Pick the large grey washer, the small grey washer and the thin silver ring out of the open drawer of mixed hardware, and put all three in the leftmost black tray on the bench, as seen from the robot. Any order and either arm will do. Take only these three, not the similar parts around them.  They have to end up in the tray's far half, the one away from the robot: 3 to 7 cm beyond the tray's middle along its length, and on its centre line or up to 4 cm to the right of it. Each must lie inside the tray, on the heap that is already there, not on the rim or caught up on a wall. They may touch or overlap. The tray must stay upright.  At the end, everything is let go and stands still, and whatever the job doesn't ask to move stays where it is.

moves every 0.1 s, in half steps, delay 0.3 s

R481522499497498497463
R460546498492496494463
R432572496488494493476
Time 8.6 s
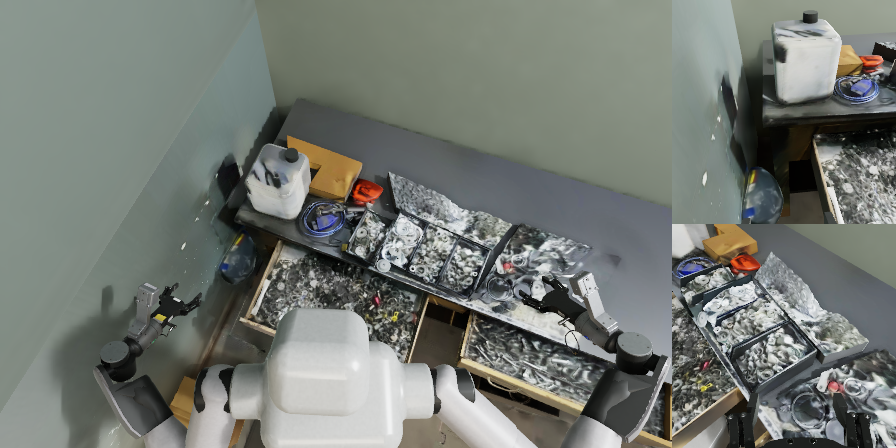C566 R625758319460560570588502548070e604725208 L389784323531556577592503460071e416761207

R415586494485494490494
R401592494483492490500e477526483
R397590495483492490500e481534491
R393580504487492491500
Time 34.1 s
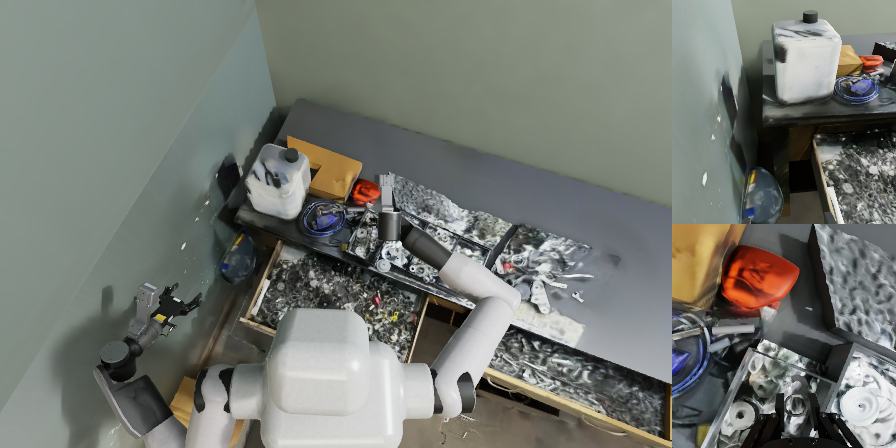C566 R533799384503590542600500493022e593740304 L389784323531556577592503460070e416761207

hold
hold
hold
hold
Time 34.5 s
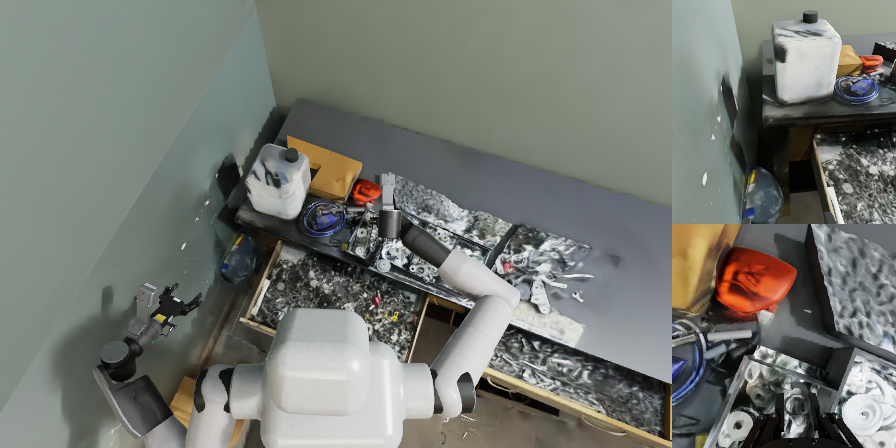C566 R534801385503591542600500492022e592739305 L389784323531556577592503460070e416761207

R502504499
R504508499
R506510498
R503512497499502498500e504482505
R501514498e504478507
R502508501
R504504501
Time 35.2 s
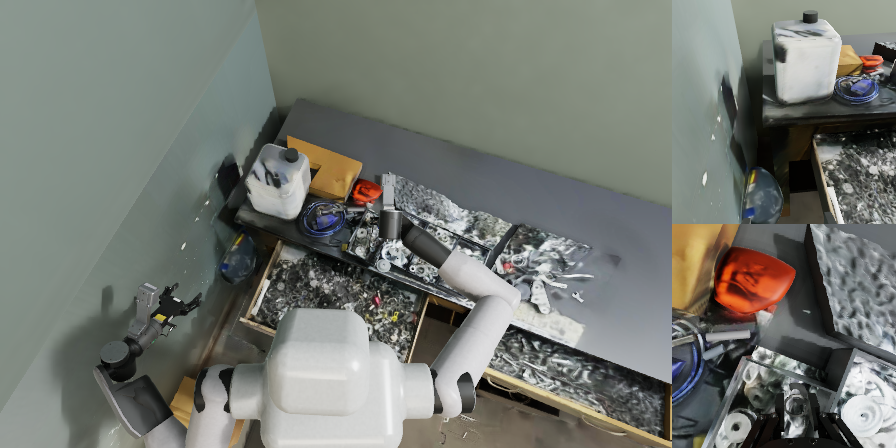C566 R534802385503591542600501491022e592739305 L389784323531556577592503460070e416761207

R502506501
R501508502
R500512500e502486506
R499510498e502482506
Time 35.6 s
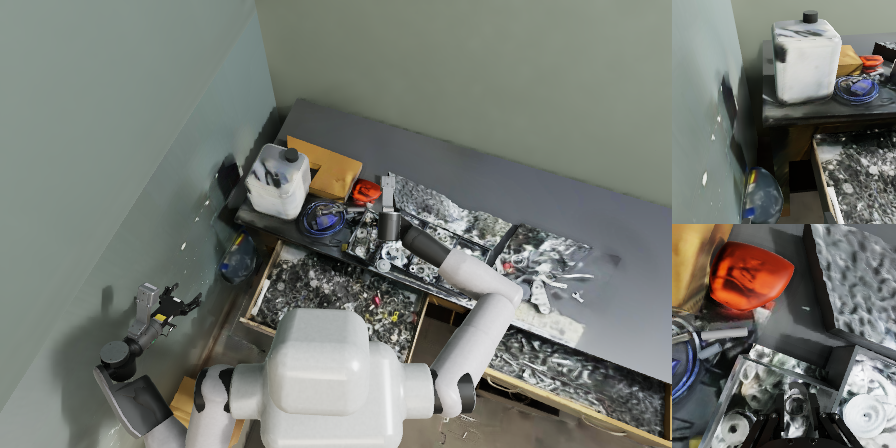C566 R534804385504591542600500491022e593737306 L389784323531556577592503460070e416761207

R502504501
R502506501
R500510500
R500512500
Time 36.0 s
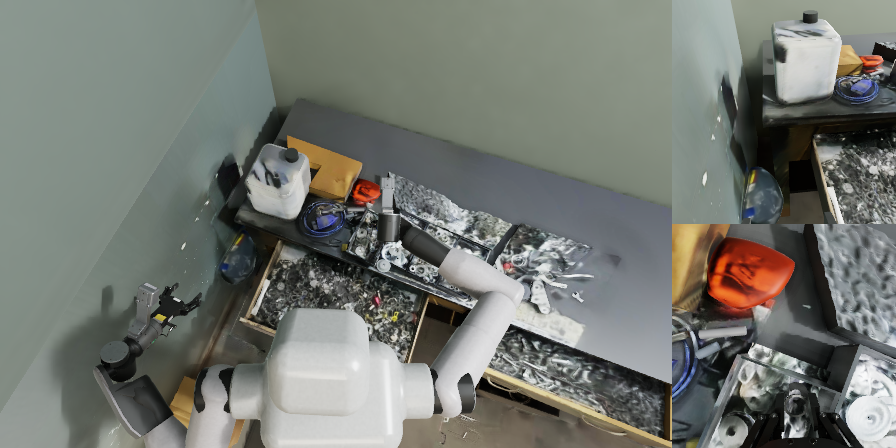C566 R534806385504591542600500491022e593735306 L389784323531556577592503460070e416761207

R500512500
R499508498e499490504
R498504499e501488504
hold
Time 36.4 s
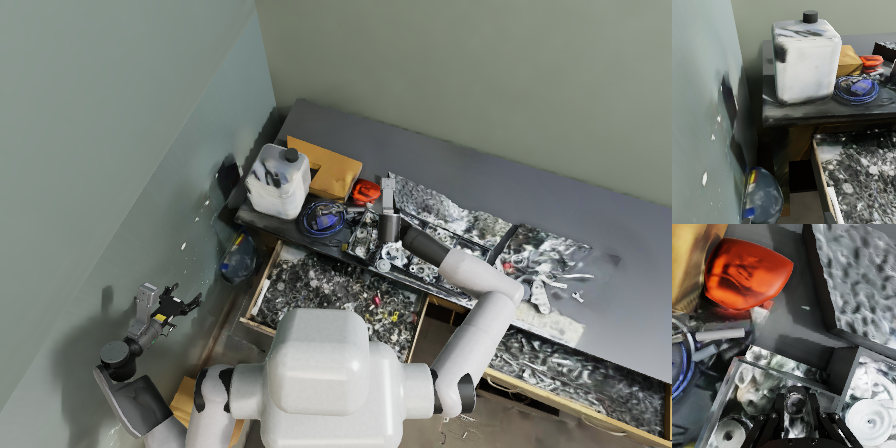C566 R535807385504591542600500490022e593735306 L389784323531556577592503460070e416761207

hold
hold
hold
R500500500500500500514
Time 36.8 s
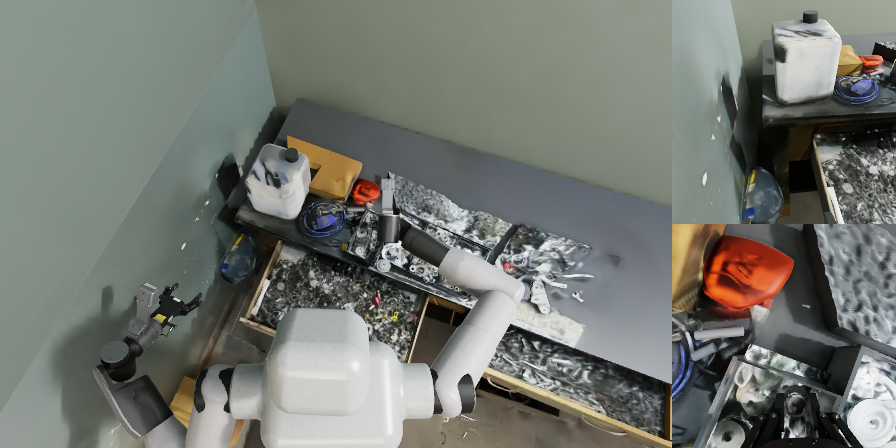C566 R535808385504591542600500491022e593734307 L389784323531556577592503460070e416761207

R500500500500500500506
R499500498
R504498499
R501488498
R501478498
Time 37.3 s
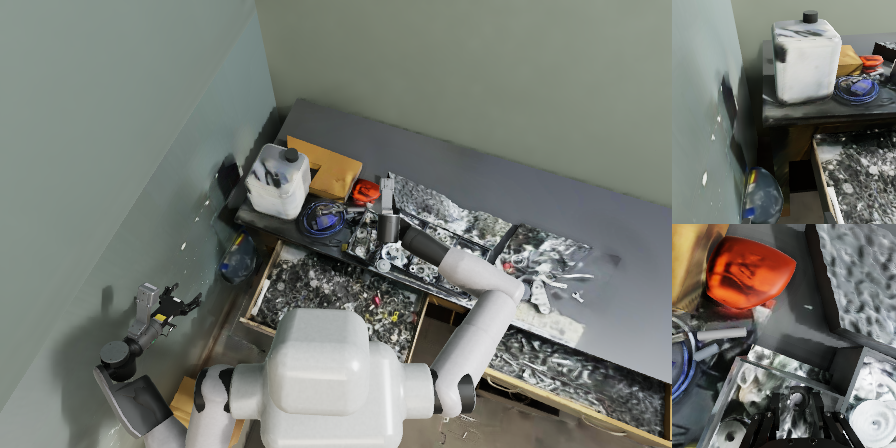C566 R534807385504591542600500491029e593734307 L389784323531556577592503460070e416761207

R498460494e509476502
R495448489e511470501
R479442475506494498500
R461444457506488498500
